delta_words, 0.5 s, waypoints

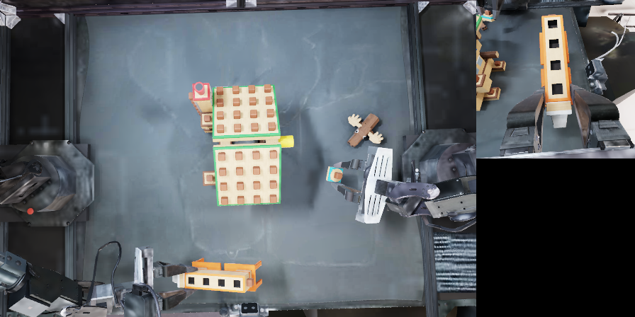R 212 764 13, -47 85 22, 16 -16 97, 30. L -99 713 -197, 89 45 1, 2 -1 -100, 31. Camera 856, -1 100 7, 100 1 0

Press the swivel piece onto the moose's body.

R left 68 up 62 near 88 tipaway 5 ccw 9 tipleft 34 close 30 L close 31
